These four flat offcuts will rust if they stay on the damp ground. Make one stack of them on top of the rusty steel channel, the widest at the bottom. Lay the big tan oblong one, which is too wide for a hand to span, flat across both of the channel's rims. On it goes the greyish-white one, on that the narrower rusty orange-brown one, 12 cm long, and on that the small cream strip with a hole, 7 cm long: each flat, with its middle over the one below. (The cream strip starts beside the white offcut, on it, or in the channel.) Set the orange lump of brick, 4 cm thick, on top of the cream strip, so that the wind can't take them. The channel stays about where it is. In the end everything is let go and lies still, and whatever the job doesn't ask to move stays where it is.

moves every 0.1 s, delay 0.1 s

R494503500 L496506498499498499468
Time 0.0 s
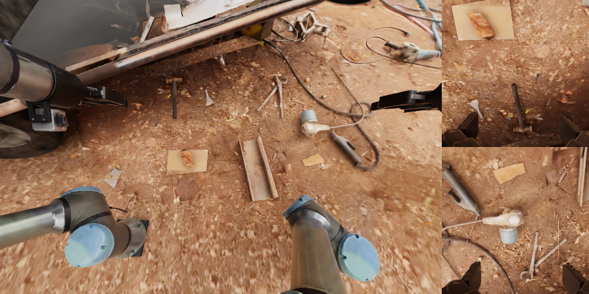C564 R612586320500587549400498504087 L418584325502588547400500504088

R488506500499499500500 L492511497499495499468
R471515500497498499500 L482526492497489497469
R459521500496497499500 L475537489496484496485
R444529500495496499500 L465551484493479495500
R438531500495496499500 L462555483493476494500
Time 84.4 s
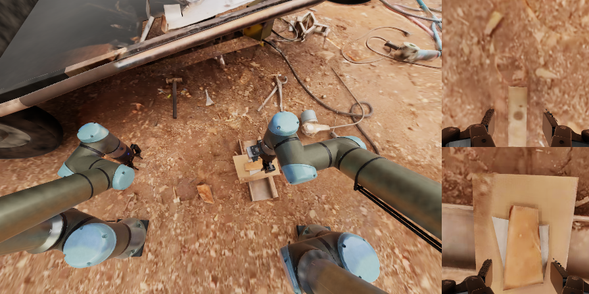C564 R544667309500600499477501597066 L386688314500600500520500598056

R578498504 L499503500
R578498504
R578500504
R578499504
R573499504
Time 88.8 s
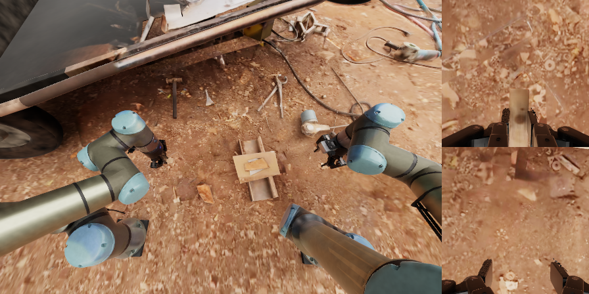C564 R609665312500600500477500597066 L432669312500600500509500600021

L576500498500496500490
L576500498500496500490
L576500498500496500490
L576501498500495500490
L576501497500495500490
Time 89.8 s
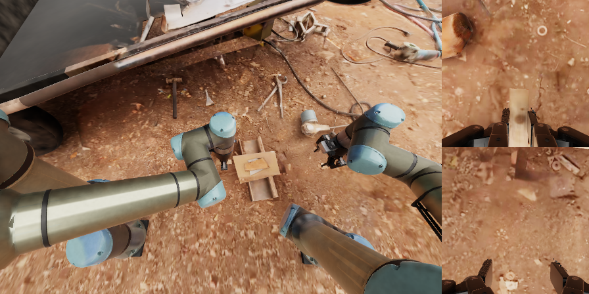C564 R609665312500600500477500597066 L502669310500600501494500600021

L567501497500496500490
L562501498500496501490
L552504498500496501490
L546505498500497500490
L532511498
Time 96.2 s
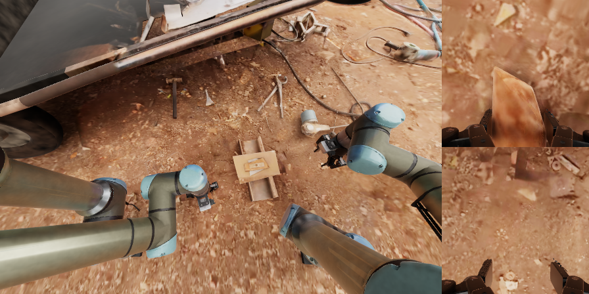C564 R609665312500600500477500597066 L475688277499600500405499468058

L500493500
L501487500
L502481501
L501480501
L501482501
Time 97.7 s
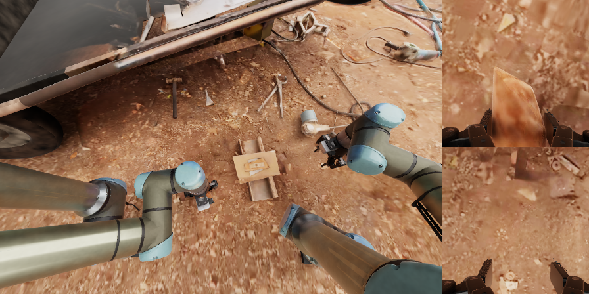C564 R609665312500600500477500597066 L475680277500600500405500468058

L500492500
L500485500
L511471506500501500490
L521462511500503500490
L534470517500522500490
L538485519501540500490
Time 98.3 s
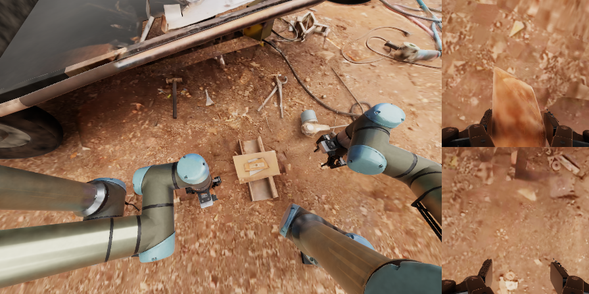C564 R609665312500600500477500597066 L480669279500600500404500472058

L549500526501552501490
L557501531500552501490
L563503534500552501490
L563503533500552501490
L562503532500551501490
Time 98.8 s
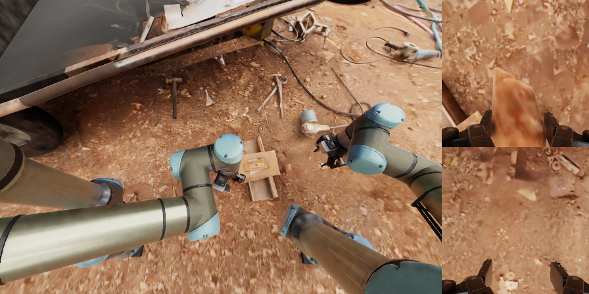C564 R609665312500600500477500597066 L506666292500600500413500549058

L562503532500551501490
L553504528500547501490
L544505523500543501490
L532506518500534501490
L526508514500528501490
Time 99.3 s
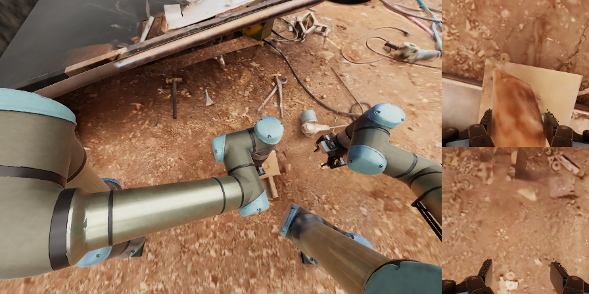C564 R609665312500600500477500597066 L531667304500600500470500595058

L519514511500514501490
L516518509500506501490
L508518506
L503514503
L499509501
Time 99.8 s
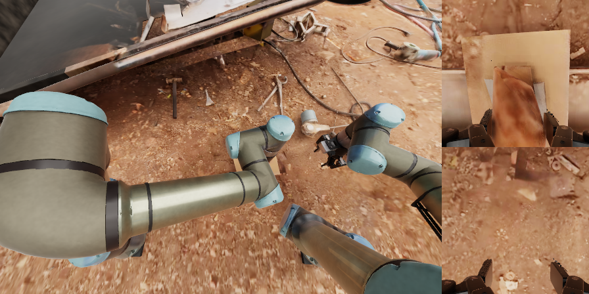C564 R609665312500600500477500597066 L539671308500600500488500599058

L499507501
L498505501
L498505501
L498504501
L499503501
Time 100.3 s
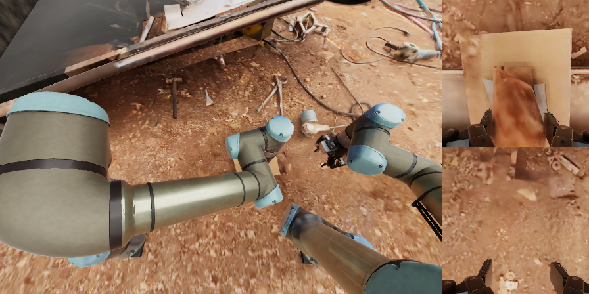C564 R609665312500600500477500597066 L539673308500600500488500599058

L499503501
L499503500
L499503500
L499503500
L499503500
L499503500
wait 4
L500499500500500500518
L500499500500500500518
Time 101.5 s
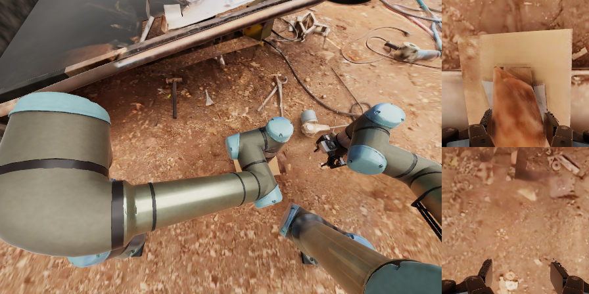C564 R609665312500600500477500597066 L539673308499600500488499599058

L500492500500500500518
L500485500500500500514
L485475502
L470470504
L446478506
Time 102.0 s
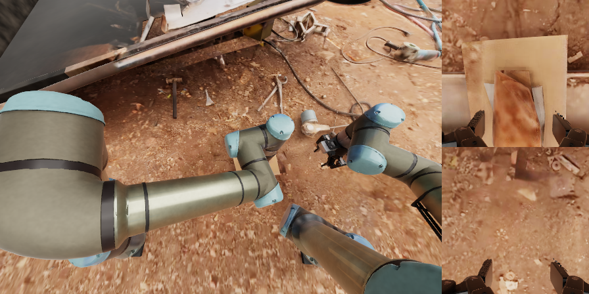C564 R609665312500600500477500597066 L536669309499600500488500599076

L434489507
L426496508
L426496509
L426496509
L426496509
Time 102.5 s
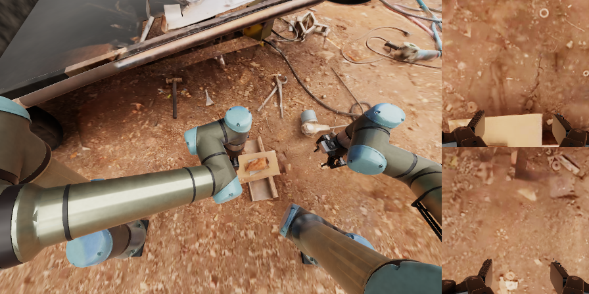C564 R609665312500600500477500597066 L504665312499600500488500599076

L431497508
L435497507
L448497506
L457497505
L473497503
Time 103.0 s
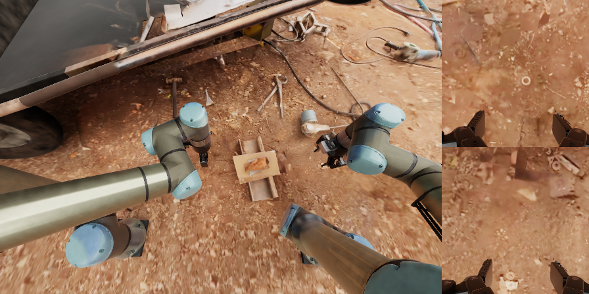C564 R609665312500600500477500597066 L475665316499600500488500599076

L481497502
L492497501
L496498501
hold
hold
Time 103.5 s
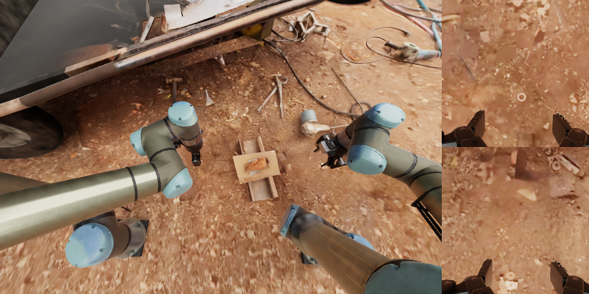C564 R609665312500600500477500597066 L469665316499600500488500599076

hold
hold
hold
hold
hold
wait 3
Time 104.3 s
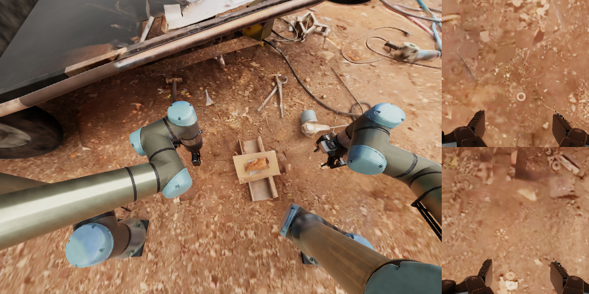C564 R609665312500600500477500597066 L469664316499600500488499599076

hold
hold
hold
hold
hold
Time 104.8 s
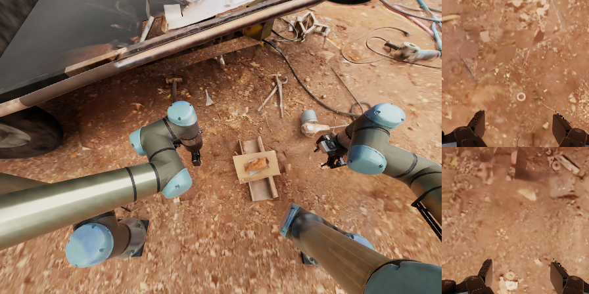C564 R609665312500600500477500597066 L469664316499600500488499599076

hold
hold
hold
hold
hold
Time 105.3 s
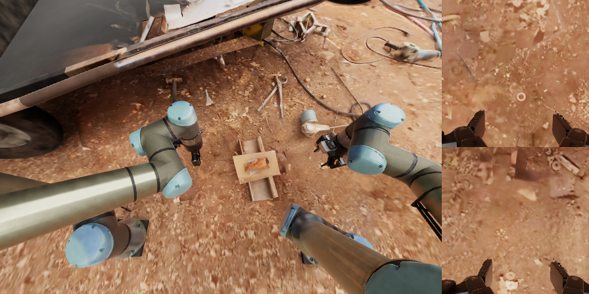C564 R609665312500600500477500597066 L469664316499600500488499599076

done
